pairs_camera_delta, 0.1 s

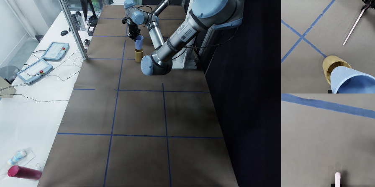R -57 -586 1646, 3 74 67, 99 -12 9, 7. L -49 -474 1276, 10 50 86, 78 -57 25, 5. Camera 1032, 0 -57 -82

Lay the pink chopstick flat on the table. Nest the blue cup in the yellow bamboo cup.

R: position x=+1 y=-2 z=-2 rotation rx=+0.1 ry=+0.1 rz=+0.0 grip=-7 | L: position x=+0 y=+0 z=+0 grip=-5
